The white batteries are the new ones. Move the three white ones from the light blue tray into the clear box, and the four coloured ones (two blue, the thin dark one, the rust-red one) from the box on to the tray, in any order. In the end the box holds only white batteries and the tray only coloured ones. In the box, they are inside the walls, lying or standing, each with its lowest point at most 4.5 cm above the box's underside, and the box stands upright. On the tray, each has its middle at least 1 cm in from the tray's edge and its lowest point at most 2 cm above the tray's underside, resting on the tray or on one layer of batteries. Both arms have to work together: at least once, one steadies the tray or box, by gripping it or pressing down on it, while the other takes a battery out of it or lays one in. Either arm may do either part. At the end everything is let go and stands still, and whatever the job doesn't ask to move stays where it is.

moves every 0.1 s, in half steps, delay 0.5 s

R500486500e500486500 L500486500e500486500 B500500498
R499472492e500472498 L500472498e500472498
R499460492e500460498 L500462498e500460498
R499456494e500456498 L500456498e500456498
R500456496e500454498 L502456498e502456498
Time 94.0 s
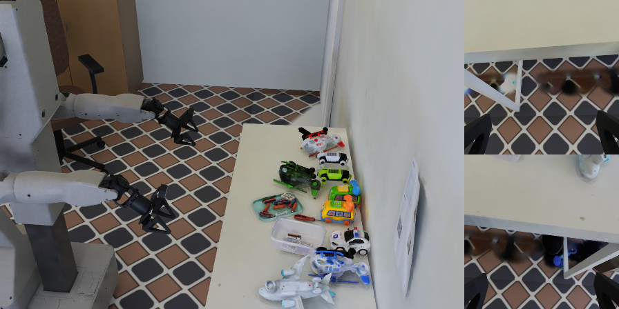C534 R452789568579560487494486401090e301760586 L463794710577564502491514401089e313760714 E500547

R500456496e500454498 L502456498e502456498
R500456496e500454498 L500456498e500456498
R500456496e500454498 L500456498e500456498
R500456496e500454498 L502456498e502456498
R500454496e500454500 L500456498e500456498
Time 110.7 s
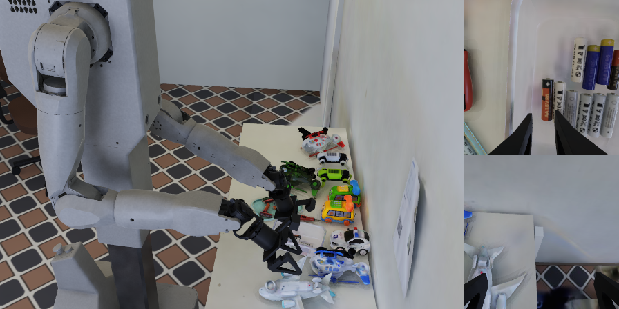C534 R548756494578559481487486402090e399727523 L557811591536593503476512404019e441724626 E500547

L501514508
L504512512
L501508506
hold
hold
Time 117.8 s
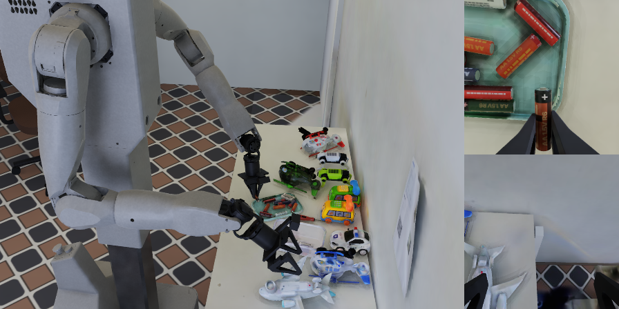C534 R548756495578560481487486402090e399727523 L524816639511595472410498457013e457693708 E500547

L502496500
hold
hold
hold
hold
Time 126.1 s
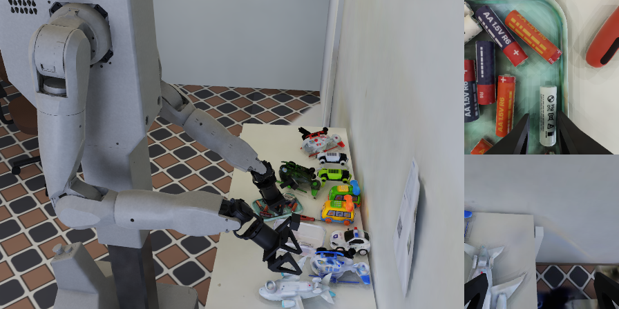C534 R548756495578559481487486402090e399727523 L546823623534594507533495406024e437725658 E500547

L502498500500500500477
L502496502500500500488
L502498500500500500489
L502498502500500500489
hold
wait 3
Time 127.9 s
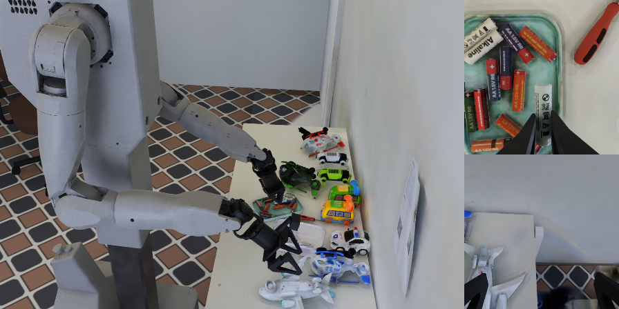C534 R548756495578559481487486402090e399727523 L545807624533594506531496405013e434724662 E500547

L589488390504534497490
L585500387504538497490e631456458
L564532410502538498490e620452476
L555558438504540497490e611450484
L545564480505526495490e583460484
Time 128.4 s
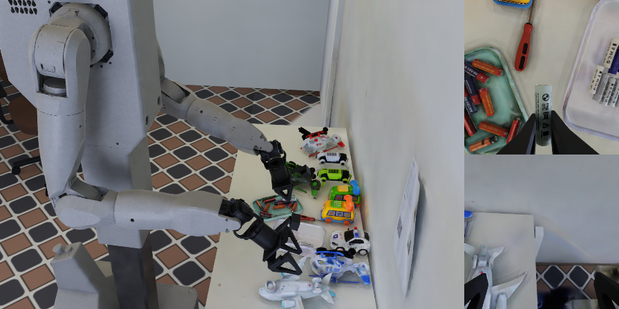C534 R548756495578559481487486402090e399727523 L553794606532595497498498400013e443723660 E500547

L536558508505512495490e554472485
L527522516
L517496503
L505492493
L503492491
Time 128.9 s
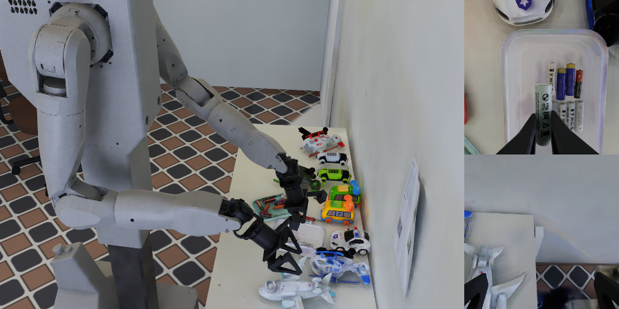C534 R548756495578559481487486402090e399727523 L563802584530595489470498405013e464717653 E500547

L503492491
L503492491
L503494493
L501494494
L501494496
L502496498
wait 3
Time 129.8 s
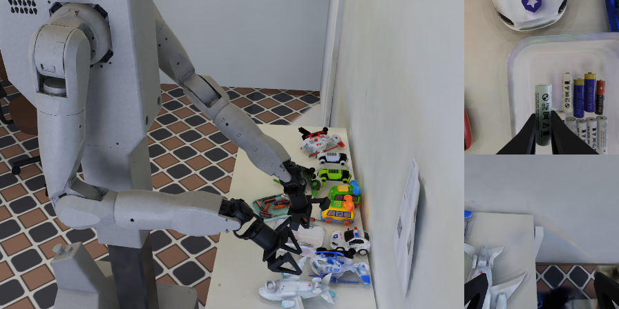C534 R548756495578559481487486402090e399727523 L567808587531595490468501405013e470714652 E500547

hold
L508520497
L513542492500498500490
L517554491500496502490
L518554485
L514538490
L509520492
L503516495
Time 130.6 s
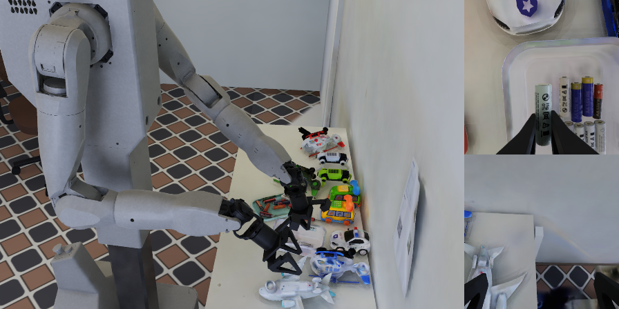C534 R548756495578559481487486402090e399727523 L568810586532594490467501405013e471713650 E500547

L501520504
L499512506500498500514
L498504500500498500513
L498500500500498500512
hold
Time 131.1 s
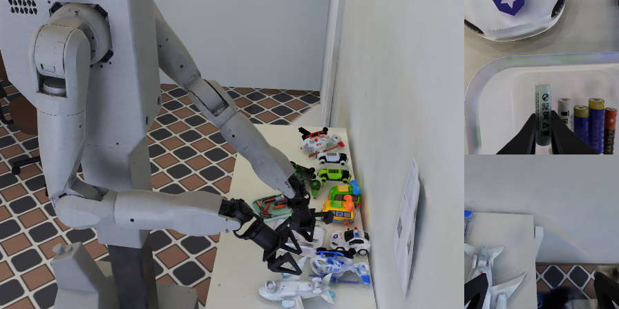C534 R548756495578559481487486402090e399727523 L571821583531594489468500405013e476711638 E500547

hold
L499500504
hold
hold
hold
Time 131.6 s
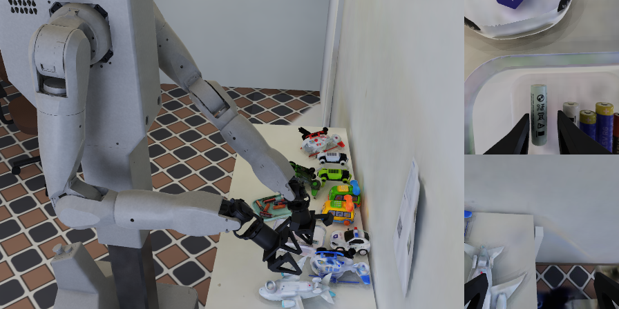C534 R548756495578559481487486402090e399727523 L571823584531594490469500405024e476711636 E500547

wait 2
L500480502
L500460502
L489440494502500500500
L477436496508500499500
L458466479
L453498471502502500500
L455514473504500501500
L461512474
L474502476
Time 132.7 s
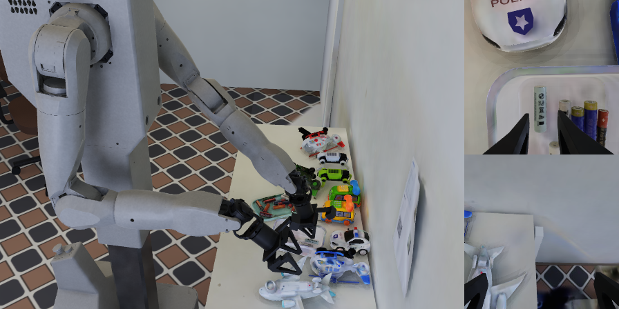C534 R548756495578559481487486402090e399727523 L572813583533594493470503405024e474712641 E500547

L485506484e504496501
L493512493e510492500
L498516500
L509510505
L506510499
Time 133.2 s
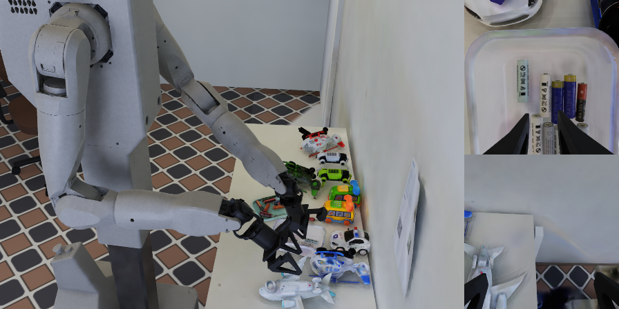C534 R548756495578559481487486402090e399727523 L564812579534594496470507405024e469715643 E500547

L499512492
L496508490
L499502494
L501498496
L502496498
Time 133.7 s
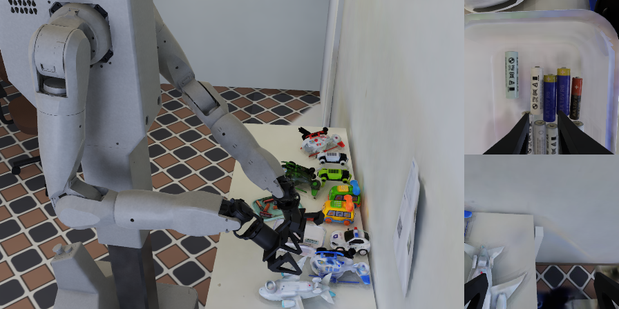C534 R548756495578559481487486402090e399727523 L562815579533594496471506405024e469715642 E500547

L501496496
L499498496
L499498496
L499496496
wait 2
L504502497502500500487
L509506494502500498487
L511506492500500498493
L511506492
L511506494
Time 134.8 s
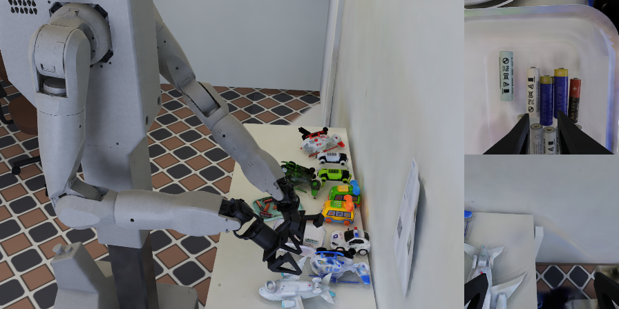C534 R548756495578559481487486402090e399727523 L562817578533594496471506405024e470715641 E500547

L508502497
L503504495
L500510498
L497514505
L496512503
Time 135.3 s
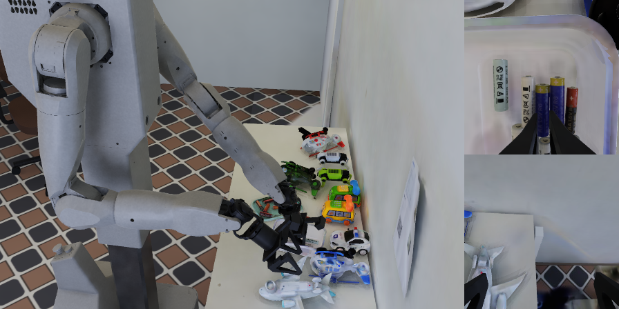C534 R548756495578559481487486402090e399727523 L563819576534594496470506405010e471714637 E500547

L494510503
L500500500
L500500500
hold
L494502503
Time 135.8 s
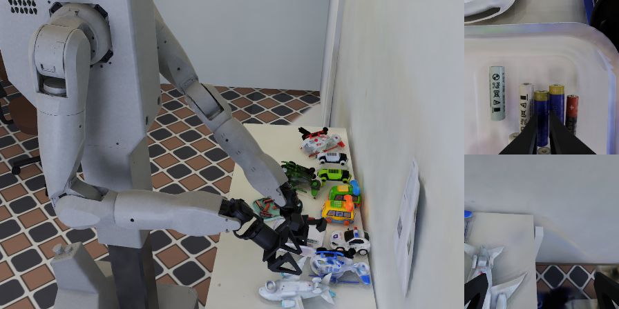C534 R548756495578559481487486402090e399727523 L565820576534594496470506405010e472713635 E500547

L494500503
L496500503
hold
L498496502
L499496504
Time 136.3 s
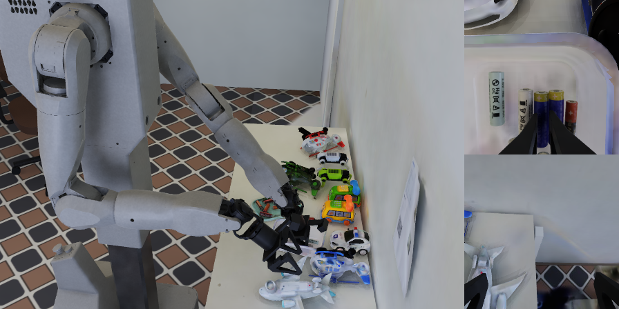C534 R548756495578559481487486402090e399727523 L566820575535594496471507405010e473713634 E500547

L499496504
L501500506
L501504506
L501502508
L502500512
L502498510
L500500512
L500500512
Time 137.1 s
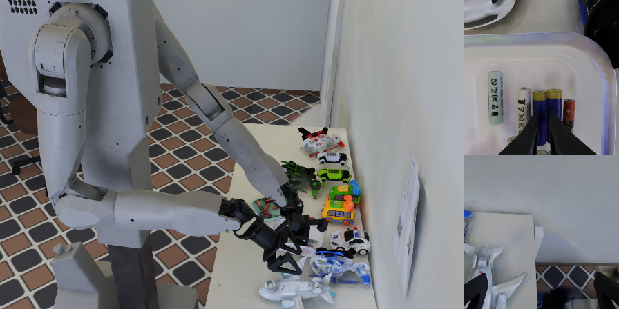C534 R548756495578559481487486402090e399727523 L565820575534594495470506405010e473713634 E500547

L498500512
L498500511
L499502508
L499502506
L499500504
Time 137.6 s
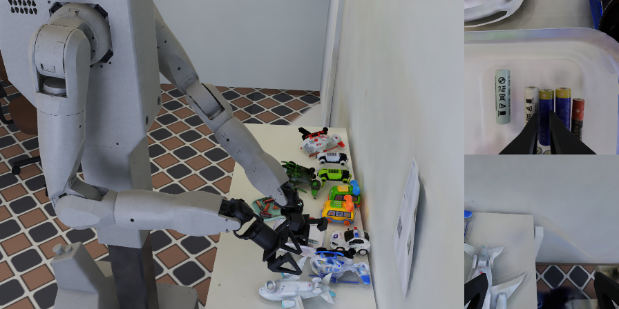C534 R548756495578559481487486402090e399727523 L566820577534594496470507405010e473713635 E500547

L501500504
hold
hold
L499500504
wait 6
L498494498496502501500
L497488496494502501500
L497488492483506505506
L497490484471510509506
L503490491481506505500
L508490501
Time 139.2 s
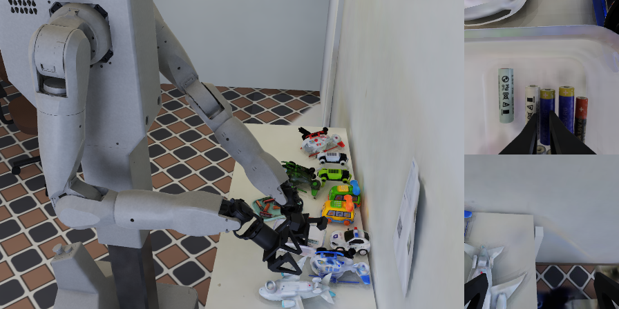C534 R548756495578559481487486402090e399727523 L565820578535594495470506405010e472713637 E500547

L507490493
L504488485
L504488485
L502492488
L500494490
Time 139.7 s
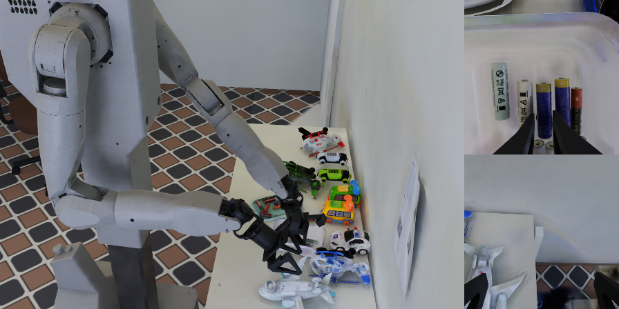C534 R548756495578559481487486402090e399727523 L564820578530594481466492406015e472713643 E500547

L501494494
L502496500
hold
hold
hold
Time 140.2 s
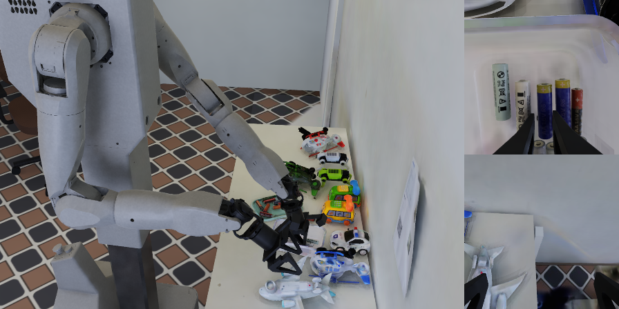C534 R548756495578559481487486402090e399727523 L564820577530594481466492406015e472713643 E500547

hold
L503498504
L507498507
L505502507
L503506504
L500512502
L498516500
L496516501
L496516503
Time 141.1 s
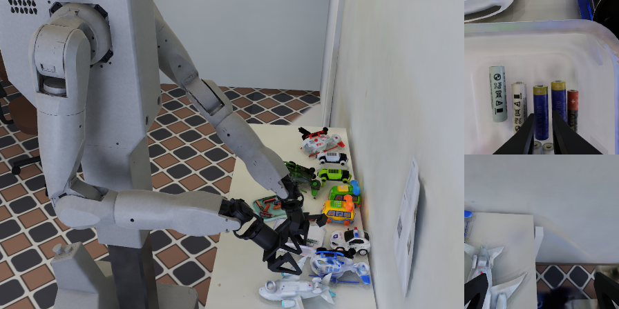C534 R548756495578559481487486402090e399727523 L565820577530593481466492406015e473713642 E500547

L498510500
L498506500
hold
hold
L500500500
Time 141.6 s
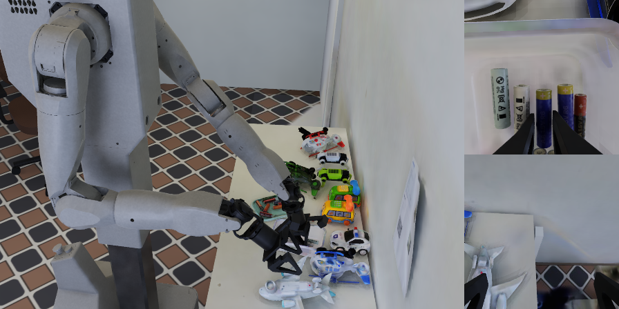C534 R548756495578559481487486402090e399727523 L565822578529594481466491406015e474712640 E500547

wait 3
L500500500500500500485
L500500500500500500485
L498500498500500500488
L498498498500500500488
L500498500500500500488
hold
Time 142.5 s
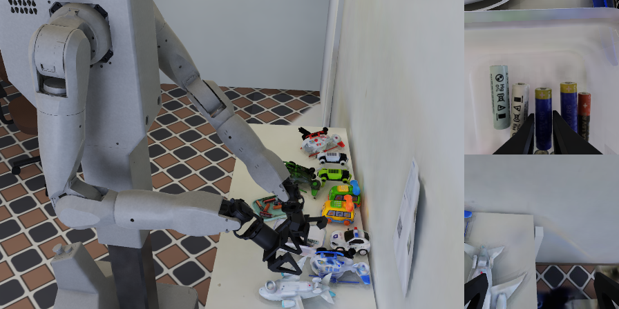C534 R548756495578559481487486402090e399727523 L565823578529594481466491406014e474712640 E500547

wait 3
L500476500
L500454502
L502418502
L502398514
L496384527502484500490
L490380536504470501490
L460422565503468504490
L440462593503468504490
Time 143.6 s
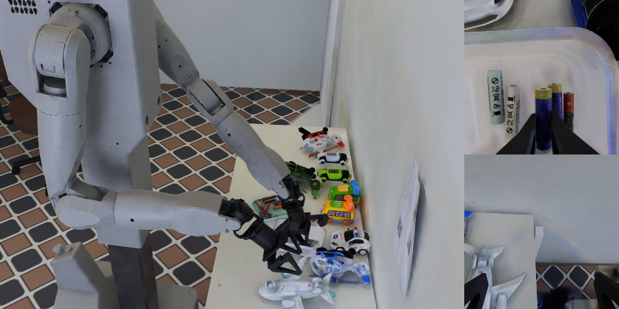C534 R548756495578559481487486402090e399727523 L565817576530593480465492407013e472713643 E500547

L429498621505468503490e417516585
L432514639507468503490e419508588
L441510637506470501490
L447502632506468499490
L447538608504466501490
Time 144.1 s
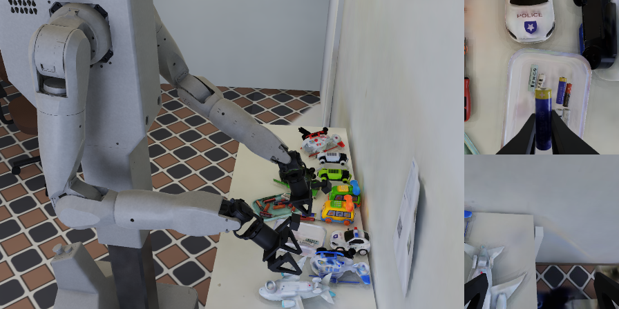C534 R548756495578559481487486402090e399727523 L565790585534593489485494401013e463716657 E500547

L452570591505462503490
L466594554505468505490
L478598516503474504490e479522433
L493576495500488502490e489518435
L498556486
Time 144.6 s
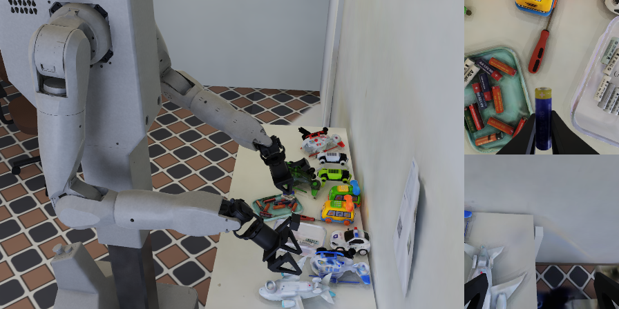C534 R548756494578559481487486402090e399727523 L552791615535594502514497401013e445719672 E500547

L499528492
L505504507
L510492509
L509490507
L509492507
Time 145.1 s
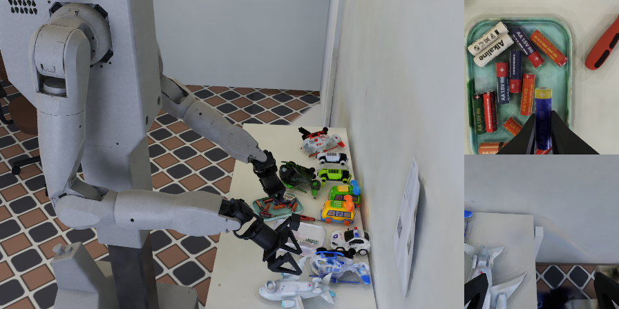C534 R548756495578559481487486402090e399727523 L545812625532594512535500406013e438723666 E500547

L509492507
L507492505
L503494504
hold
hold
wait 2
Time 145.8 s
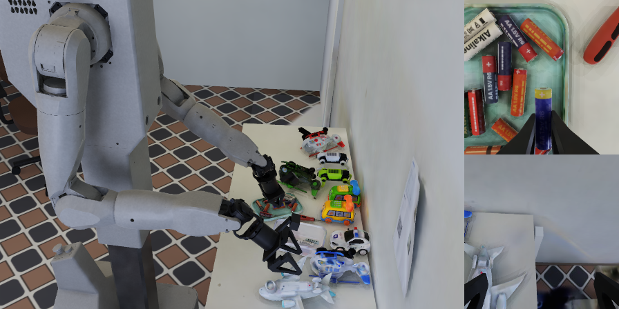C534 R548756495578559481487486402090e399727523 L545815624531594512535500406013e438723664 E500547

L511514508
L527530514
L525532514502500500490
L517522505
L504518489e502502475
L498522488e497504472
L494516491498498500514
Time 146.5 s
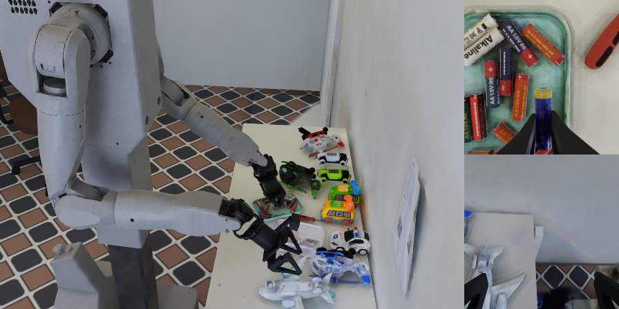C534 R548756495578559481487486402090e399727523 L547816626531594512535500406013e439723664 E500547

L491512493498500502510
L489508498498500502508
L493504497
L493504497
L493504495
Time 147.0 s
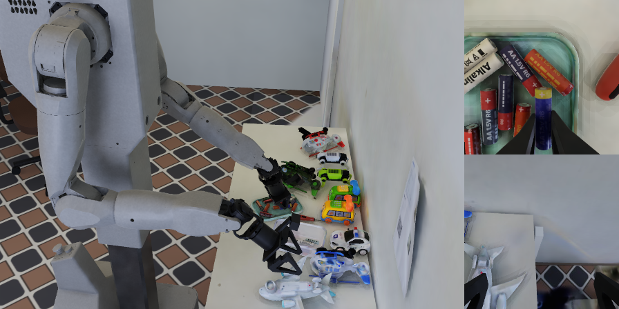C534 R548756495578559481487486402090e399727523 L552820628533593513535501406013e443723660 E500547

L494502499
hold
hold
hold
hold
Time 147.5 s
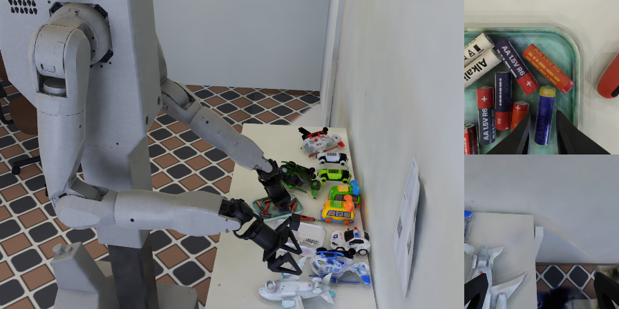C534 R548756495578559481487486402090e399727523 L551821627533594513535501406022e443723659 E500547

L502478500500502500500
L502460498500504500500
L502450500502518502500
L504454510507530505500
L506462521509536505500e505486544
L510466525507536505500e512482547
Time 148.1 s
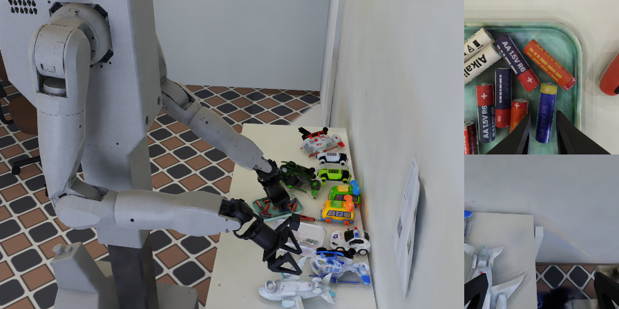C534 R548756495578559481487486402090e399727523 L550822627532594512535500406022e443723660 E500547

L513474528507536505505
L514482538507538505505
L525484551509536503500
L530482558509536503500
L529486556509536503500e560446571
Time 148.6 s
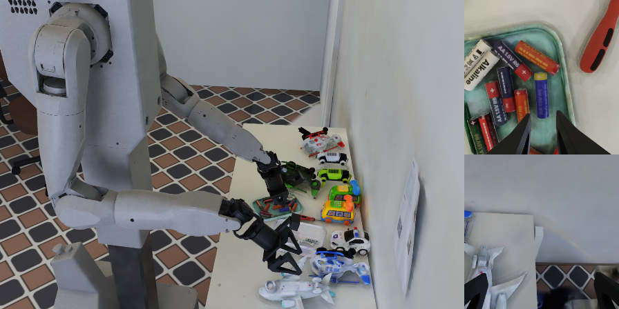C534 R548756495578559481487486402090e399727523 L549813627530595508515504401022e442721668 E500547

L528488558509534503500e564440569
L535484565509534503500
L541480566508534501500
L536486559509534503500
L526494546509530503500
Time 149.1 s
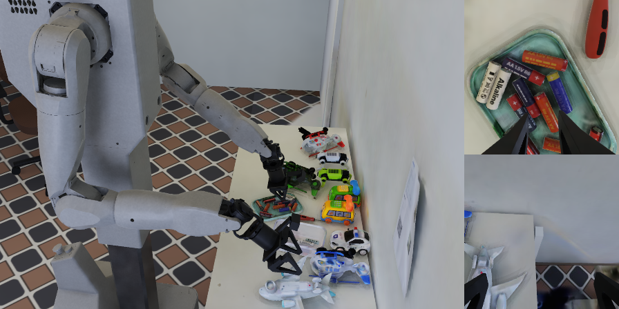C534 R548756495578559481487486402090e399727523 L550812632526596501481506402025e449714681 E500547

L524494535506518501500
L519498517504506497492e530476507
L513506508502500498492e522484500
L511508504
L517504507
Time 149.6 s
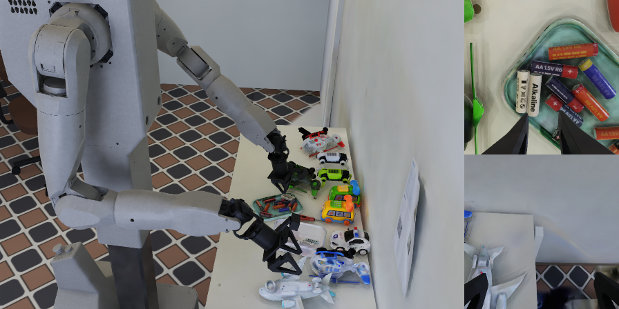C534 R548756495578559481487486402090e399727523 L553812643521598497451508413025e461703693 E500547

L510508500
L506510497
L506506497e514492498
L506500499e512490500
L512490502
